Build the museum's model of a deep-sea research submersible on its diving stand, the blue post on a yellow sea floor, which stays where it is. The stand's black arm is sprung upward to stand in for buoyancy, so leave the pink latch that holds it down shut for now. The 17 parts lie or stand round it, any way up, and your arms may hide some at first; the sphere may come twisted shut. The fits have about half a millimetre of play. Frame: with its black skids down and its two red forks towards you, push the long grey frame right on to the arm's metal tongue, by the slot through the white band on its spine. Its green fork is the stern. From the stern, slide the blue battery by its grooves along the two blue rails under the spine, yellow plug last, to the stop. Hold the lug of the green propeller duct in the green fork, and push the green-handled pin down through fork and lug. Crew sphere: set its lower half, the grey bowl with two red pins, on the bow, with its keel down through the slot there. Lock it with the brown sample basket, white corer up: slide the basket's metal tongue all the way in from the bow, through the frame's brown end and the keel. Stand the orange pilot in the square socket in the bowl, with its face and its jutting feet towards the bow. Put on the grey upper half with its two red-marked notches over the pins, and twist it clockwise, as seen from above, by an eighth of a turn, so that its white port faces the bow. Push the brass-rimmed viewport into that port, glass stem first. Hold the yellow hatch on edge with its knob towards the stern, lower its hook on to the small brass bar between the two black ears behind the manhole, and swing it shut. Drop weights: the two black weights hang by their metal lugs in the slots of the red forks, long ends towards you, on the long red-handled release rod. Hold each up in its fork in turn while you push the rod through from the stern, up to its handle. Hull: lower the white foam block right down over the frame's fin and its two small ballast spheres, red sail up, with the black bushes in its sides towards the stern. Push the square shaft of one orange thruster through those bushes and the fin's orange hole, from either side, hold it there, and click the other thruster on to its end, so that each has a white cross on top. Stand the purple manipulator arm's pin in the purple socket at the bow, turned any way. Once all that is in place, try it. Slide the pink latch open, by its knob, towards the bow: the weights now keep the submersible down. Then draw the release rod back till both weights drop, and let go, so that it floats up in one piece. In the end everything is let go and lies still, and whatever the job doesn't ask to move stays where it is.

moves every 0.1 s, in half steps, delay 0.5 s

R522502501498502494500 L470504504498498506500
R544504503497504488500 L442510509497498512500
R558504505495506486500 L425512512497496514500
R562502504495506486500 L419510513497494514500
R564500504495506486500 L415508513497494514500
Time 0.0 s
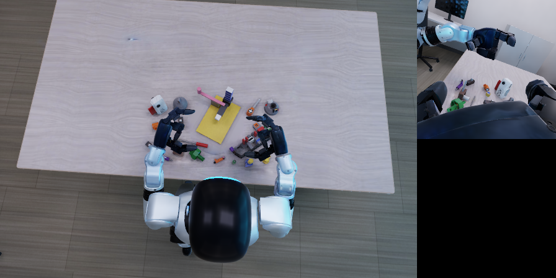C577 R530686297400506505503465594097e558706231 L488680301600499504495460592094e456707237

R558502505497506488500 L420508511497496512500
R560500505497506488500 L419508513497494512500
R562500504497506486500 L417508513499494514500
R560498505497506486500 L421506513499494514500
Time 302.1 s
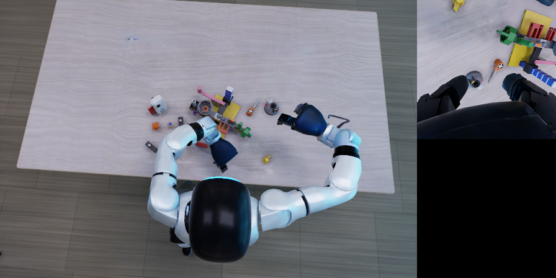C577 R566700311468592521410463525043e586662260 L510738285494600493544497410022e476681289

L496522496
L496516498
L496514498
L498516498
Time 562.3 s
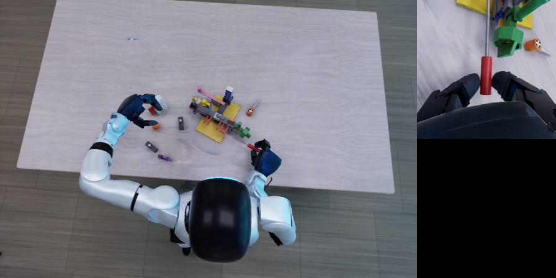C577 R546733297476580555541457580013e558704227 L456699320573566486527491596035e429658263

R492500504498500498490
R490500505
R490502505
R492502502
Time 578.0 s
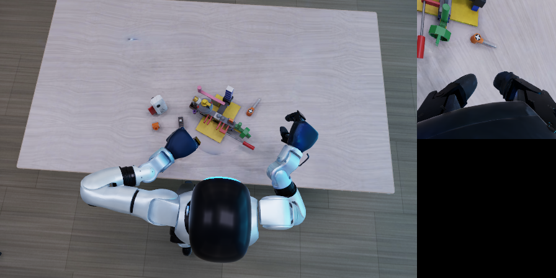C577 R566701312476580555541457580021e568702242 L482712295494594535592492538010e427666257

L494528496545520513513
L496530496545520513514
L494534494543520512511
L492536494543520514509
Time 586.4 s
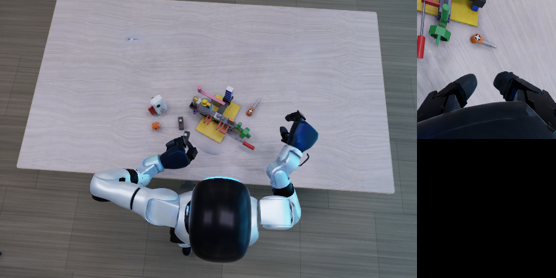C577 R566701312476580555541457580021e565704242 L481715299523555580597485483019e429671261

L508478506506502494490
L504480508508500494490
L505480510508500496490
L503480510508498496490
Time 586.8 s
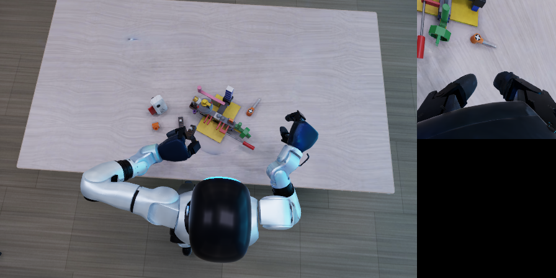C577 R566701312476580555541457580021e565704242 L485702300536560571593473475019e428662261

L503480510508498496490
L503480510508498496490
L505480510508500496490
L505480510508500496490
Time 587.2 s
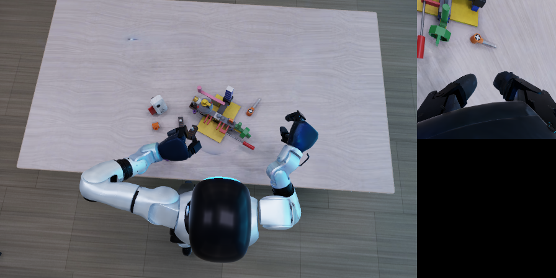C577 R566701312476580555541457580021e565704242 L486702300538561570593472474019e428661261

L502484508506500496490
L502486506506500498490
L502486506506500498490
L502486506506500498490
L502486506506500498490
L502486506506500498490
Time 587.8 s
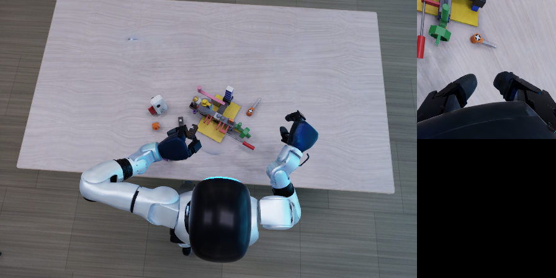C577 R566701312476580555541457580021e565704242 L486701300538560571592471475019e428661261

L502486506506500498490
L502486506506500498490
L502490506
L502494504
L502496502
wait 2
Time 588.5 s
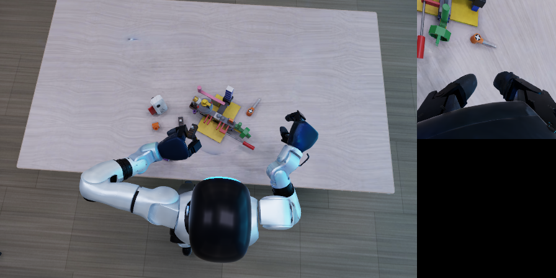C577 R566701312476580555541457580021e565704242 L486700300538559571592471474019e428661261

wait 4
R487518483495494486496 L520520501506498506490
R472536464490490473500 L538540502513496513490
R465550456494484470492 L544560501519500519490
R464552462501482478493 L536568502519502519490
R464558466503480486495 L528572502519504519490
R462564470504480494492 L526576502517506517490
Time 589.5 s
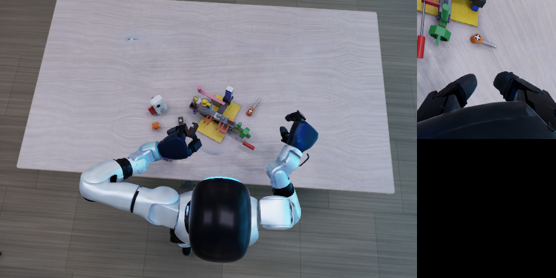C577 R565702311477581554540458581021e564704239 L487700301538558573592471475019e429664262

R466568472506482502493 L522578503519508517490
R466570472506484506495 L522578503517510515490
R468572472507486510500 L520576501517512513490
R472570474507490512500 L518572499515512511490
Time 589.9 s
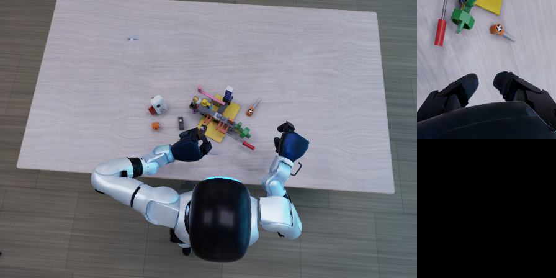C577 R561712303486586549526456586017e563703229 L496711301534554577594481472019e432674267

R475564477505492514500 L514566499515510509490
R481548483503496512500 L508548500510508507490
R483540485503496512491 L506538500508508506490
R487534485503498510491 L508534500506508504490
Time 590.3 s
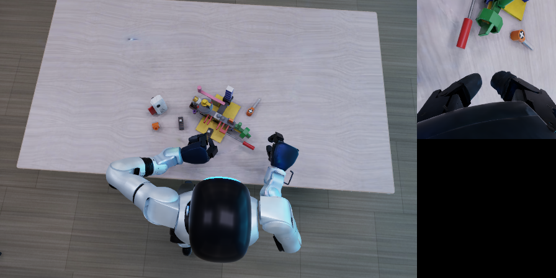C577 R556724298482585550518453586010e561701221 L501723302535549580593491465019e438684269

R487534485503500510500 L510532497506508504490e529516510
R487530487503500510500 L506528498506506504490e525512513
R489526489502500508500 L504524498504504504490
R492516492500500506500 L502518496
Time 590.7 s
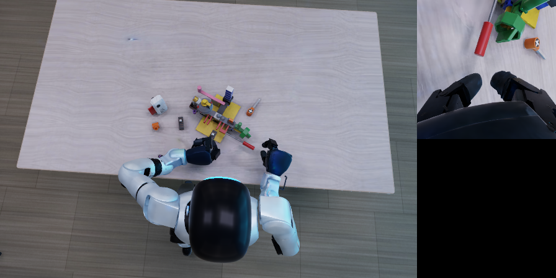C577 R553733295475582552517451585005e560700219 L503732302536544582592496461019e444691270

R488512495 L502510502
R486510499 L506506506
R482512499500500504500 L511504509
R484512499 L511502511
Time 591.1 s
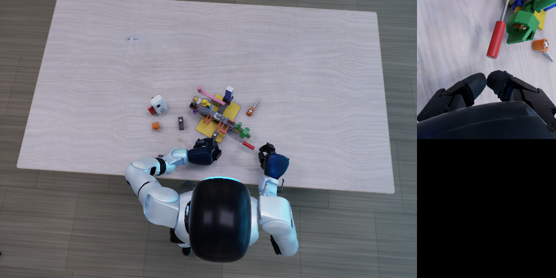C577 R552738293472580554519450584000e559701219 L505737302539542582591498458019e447693271

R486510499 L507502510
R490504499 L504504504
R492502498
R492500498 Le505496510
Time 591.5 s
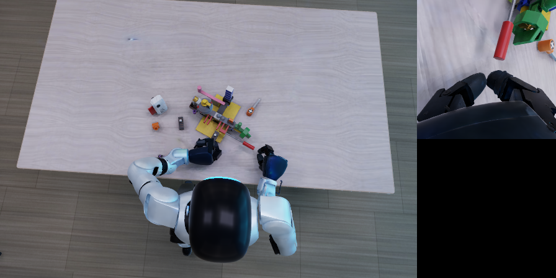C577 R551740293471580553520450584000e558701220 L505737303539541582590499457019e449694271

R492500498 Le505496510
R492500498 L500504496
R494500498 L500504496
R494500498 L502502498
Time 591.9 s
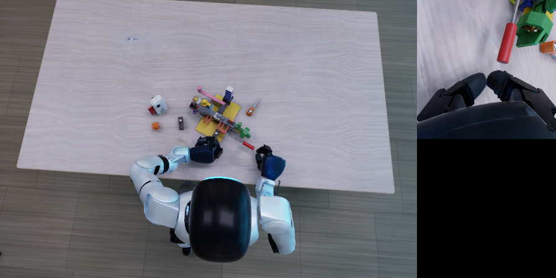C577 R550741293471580553520450585000e557702220 L506738305539541582591499458019e450694272

R496500498
R496500498 L502502498
R496500498 L502502496
L502502496
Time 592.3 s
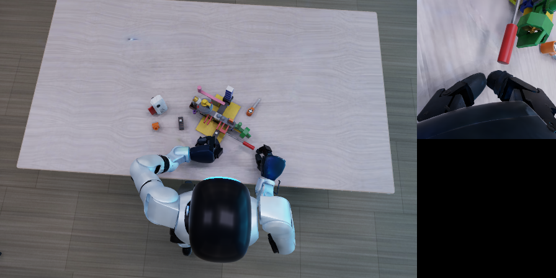C577 R550741293471579553520450584000e557702220 L506737305539542582591499458019e451694273

hold
hold
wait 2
L504500502494500504490
L506498506490498509490
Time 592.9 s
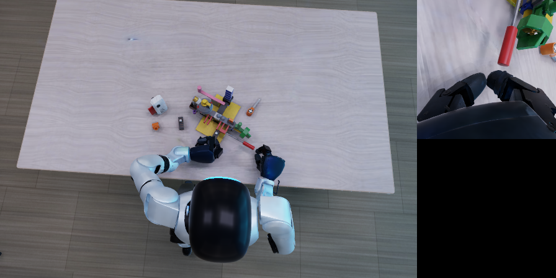C577 R549741293471579554520450584000e557702220 L506738305539542582590499457019e451694273

L504500504490498507490
L500500502494498504490
L500500502
L500498504
hold
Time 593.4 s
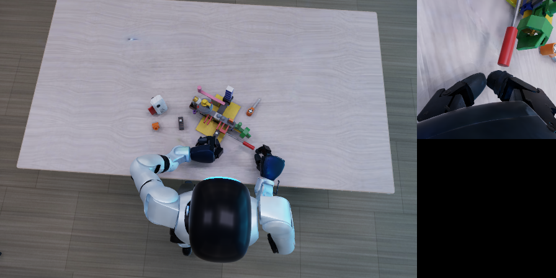C577 R549741293471579554520450584000e557702220 L507737305538544581590500457019e451693274

hold
hold
hold
hold
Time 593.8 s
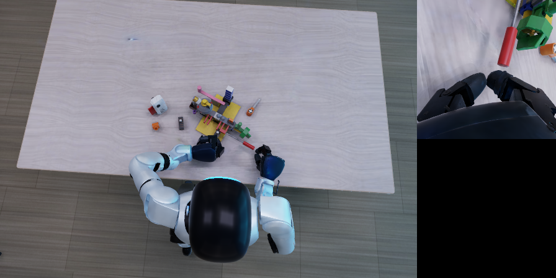C577 R549741293471579554520450584000e557702220 L507737305537546581591501458019e450692275

L496502498
L494504496500498498490
L494504496
L498502498
L500500504
L500500504
L502498504
L504498504
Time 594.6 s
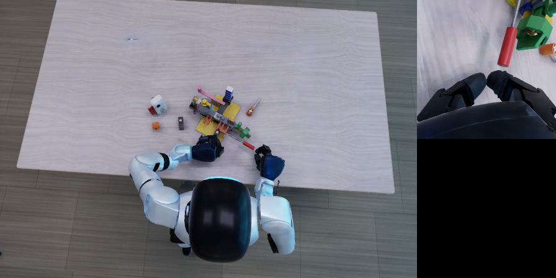C577 R549741293471579554520450584000e557702220 L507737305537547580591501458019e450692275

L504498502
hold
hold
hold
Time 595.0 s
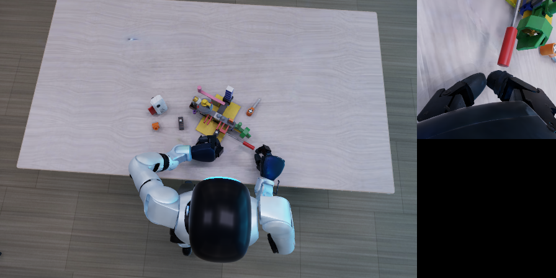C577 R549741293471579554520450584000e557702220 L506737305536547581591501459019e450692275

L504500502
L504500502502502500490
L504500504
L502498504
L502498502
L502498502
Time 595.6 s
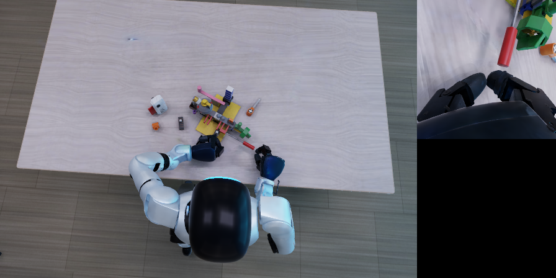C577 R549741293471579554520450584000e557702220 L507737306536547581591500459019e450692275

L502498504
L502500504
L502500504
L502498504
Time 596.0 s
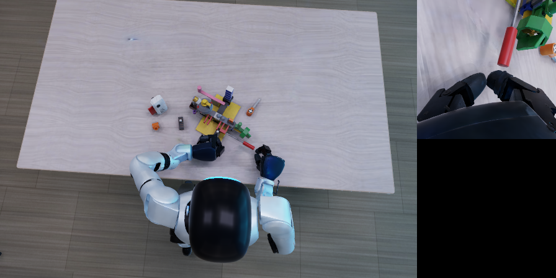C577 R549741293471579554520450584000e557702220 L507737306537546581591501458019e451692275

L502498504
L502498504
L502498506
L502498506
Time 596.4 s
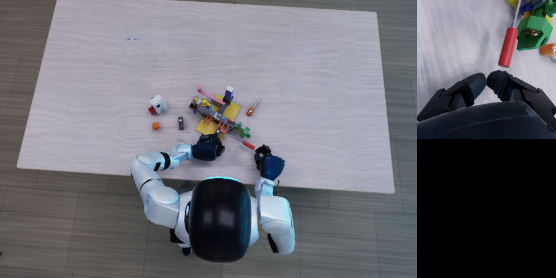C577 R549741293471579554520450584000e557702220 L508737307537546581591501458019e451692275

L502498508
L504496508
L504496508
L502496506
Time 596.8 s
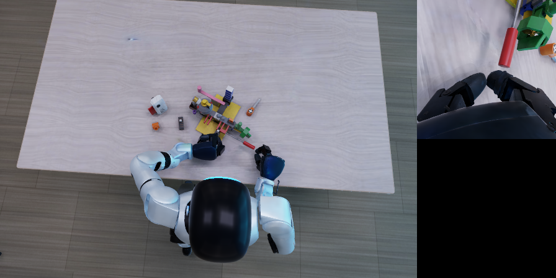C577 R549741293471579554520450584000e557702220 L508737307537546581591501458019e451692276

L502496506
L502496506
L502496508
L502496508
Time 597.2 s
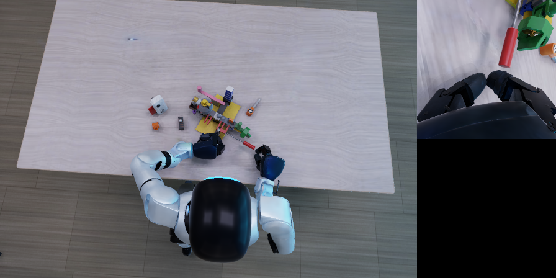C577 R549741293471579554520450584000e557702220 L508737308537547580591501458019e452692276

L502496506
L502496504
L502496504
L502496504
L502496504
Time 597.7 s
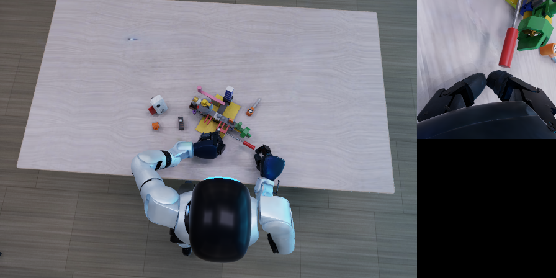C577 R549741293471579554520450584000e557702220 L508737308537547580591501458019e452692276

L502496504
L502496504
L500496504
L500496504
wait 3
R498500502
R498502504
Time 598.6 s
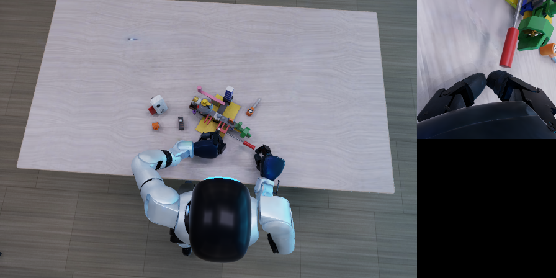C577 R549741293470579554520450584000e557702220 L509737309537546580591501458019e452692276

R498502504
R498504506
R498504506
R498504506
R498504504
R498502502
R498502502
R498502502
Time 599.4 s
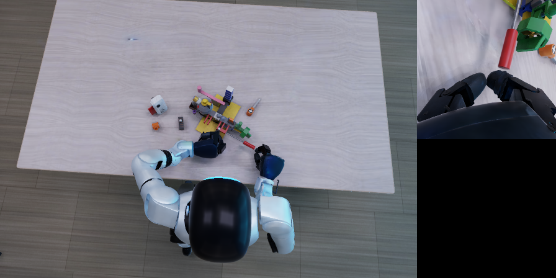C577 R549741294470579554520450584000e557702221 L509736309537546580591501458019e452692276

R496500504 L500500500
R496500504
R496500502
R496500502 L500502500
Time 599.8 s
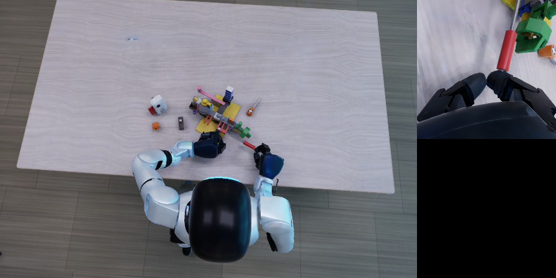C577 R548741294470579554520450584000e556703221 L509736309537546580591501458019e452692276

R494498502
R494498504
R494498504
R492498504 L500502498
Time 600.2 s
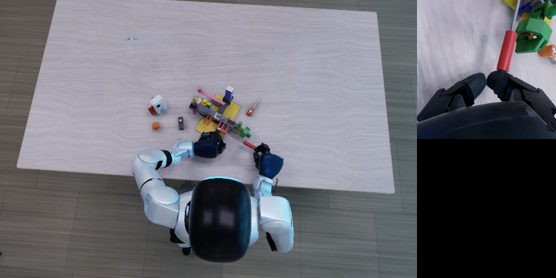C577 R548741295471579554521450584000e556703221 L509736309537546580591501458019e452692276

R492498504
R492498506
R492496506502498502500
R490496505 L502504498
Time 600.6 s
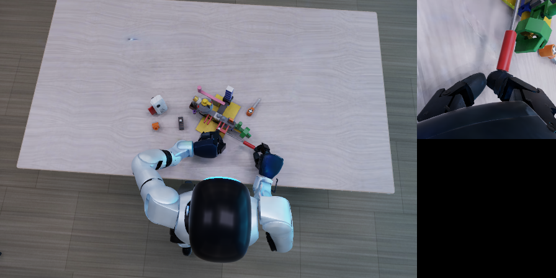C577 R548741295471579554521450584000e556703221 L509737309537546581591501458019e452692276

R488496505 L502504498
R488496505 L502504498
R488496505 L502504496
R500500500500500500500 L500500500
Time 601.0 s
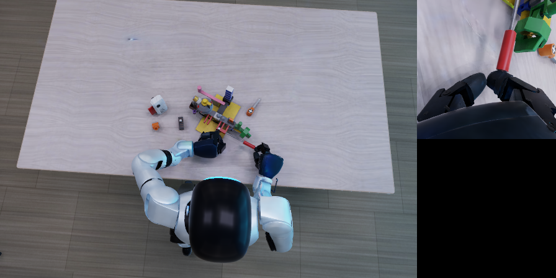C577 R548741295472579554521450584000e556703221 L509737309537546581591501458019e452692276

L500500500500500500490
hold
hold
hold
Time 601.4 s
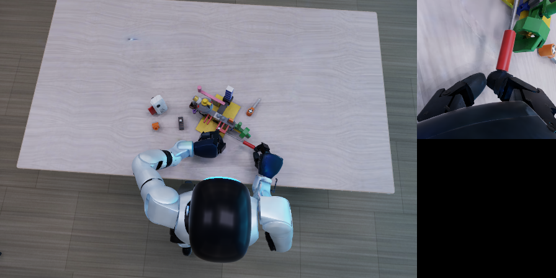C577 R548741295472579554522450584000e555703221 L509737309537546581591501458019e452692276

R498500498
hold
R502500498
hold
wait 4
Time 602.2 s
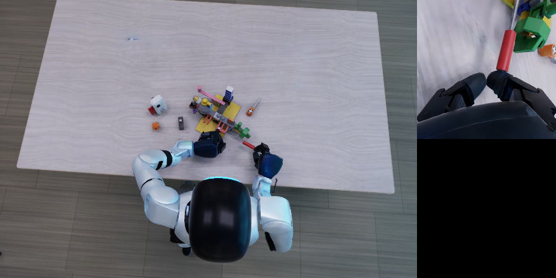C577 R548741295472579554521451584000e555703221 L509737309537545581591501459019e453692276

hold
R500500498
R498500498
R498498496
R496500496
R494498498
R496498500
R496498502
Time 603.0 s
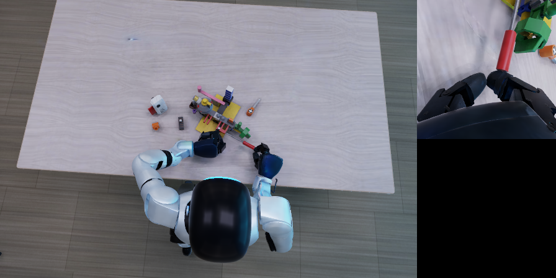C577 R548741295471579554521451584000e556703221 L509737309537545581591501459019e453692276

R496500502
R496502500
R496502500
R496502500
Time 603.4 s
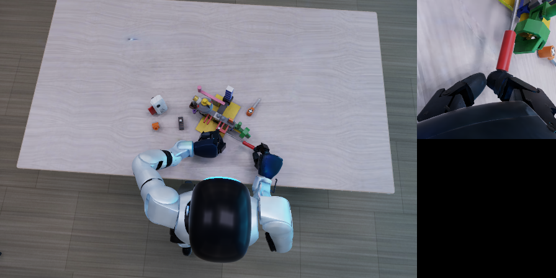C577 R547740295471579554521450584000e556703221 L509737309537545581591501459019e453692276

R496502500
R496502500
R496502500
R496500502
